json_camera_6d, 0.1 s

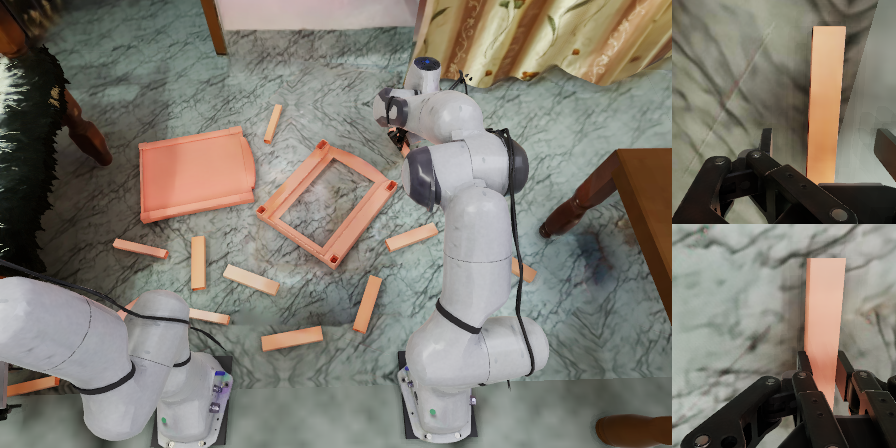R 223 -258 1355, -2 45 89, -91 36 -20, 23. L -775 399 1004, 7 34 94, 23 91 -35, 79. Camera 1114, 2 -46 -89
{"right": {"position": [0.223, -0.258, 1.355], "rotation": [0.412, 0.819, -0.399, -0.911, 0.360, -0.200], "gripper": 0.023}, "left": {"position": [-0.775, 0.399, 1.004], "rotation": [0.970, -0.243, 0.017, 0.234, 0.909, -0.346], "gripper": 0.079}}

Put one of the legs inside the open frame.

{"right": {"position": [0.211, -0.270, 1.303], "rotation": [0.447, 0.798, -0.404, -0.894, 0.389, -0.222], "gripper": 0.000}, "left": {"position": [-0.775, 0.399, 1.004], "rotation": [0.970, -0.242, 0.015, 0.232, 0.909, -0.345], "gripper": 0.080}}
